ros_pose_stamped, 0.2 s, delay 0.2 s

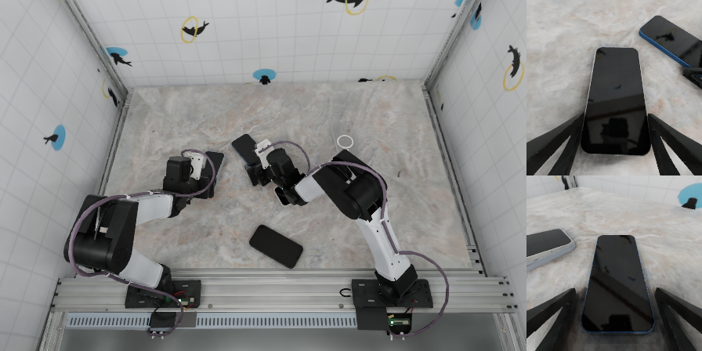R 422 53 12, 71 53 -47, 60 -80 0, 93. L 345 224 31, 65 -19 -73, -20 -98 7, 71. Camera -163 -14 951, 49 5 -87, 1 -100 -5
right_pose: {position: {x: 0.4224, y: 0.0527, z: 0.0124}, orientation: {x: -0.812, y: -0.271, z: -0.490, w: 0.163}}
right_gripper: {position: 0.0929}
left_pose: {position: {x: 0.3445, y: 0.2243, z: 0.0311}, orientation: {x: 0.927, y: -0.083, z: 0.359, w: 0.072}}
left_gripper: {position: 0.0714}

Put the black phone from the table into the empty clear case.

right_pose: {position: {x: 0.4217, y: 0.0516, z: 0.0107}, orientation: {x: -0.813, y: -0.271, z: -0.489, w: 0.160}}
right_gripper: {position: 0.0299}
left_pose: {position: {x: 0.3437, y: 0.2250, z: 0.0269}, orientation: {x: 0.927, y: -0.079, z: 0.358, w: 0.071}}
left_gripper: {position: 0.0815}
